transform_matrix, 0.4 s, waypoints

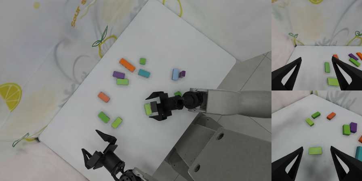R 334 -2 83, 48 59 -65, 74 -66 -6, 81. L 447 248 191, 94 2 -35, 1 -100 -1, 89. Camera 406 17 839, 4 -6 -100, -79 -61 0
right matrix: 0.467 0.745 0.477 0.334 0.453 -0.665 0.594 -0.002 0.759 -0.061 -0.648 0.083; gripper: 0.081
left matrix: 0.354 0.014 0.935 0.447 -0.003 -1.000 0.016 0.248 0.935 -0.009 -0.354 0.191; gripper: 0.089

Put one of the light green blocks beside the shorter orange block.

right matrix: 0.454 0.775 0.440 0.332 0.546 -0.632 0.549 0.009 0.704 -0.009 -0.710 0.075; gripper: 0.082
left matrix: 0.354 0.014 0.935 0.447 -0.003 -1.000 0.016 0.247 0.935 -0.009 -0.354 0.189
